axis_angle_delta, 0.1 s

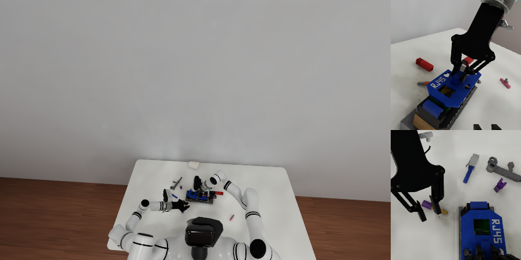R 376 23 116, 3 35 -94, 100 -6 1, 12. L 293 98 97, 21 -78 -59, -87 -43 26, 20. Camera -51 22 1338, 66 3 -75, 4 -100 0

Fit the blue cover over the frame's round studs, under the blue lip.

right position: -0.1 0.0 -0.7; rotation: 0.67 0.68 -0.29 0.4; gripper: 0.0
left position: 0.0 0.0 0.0; gripper: 2.0
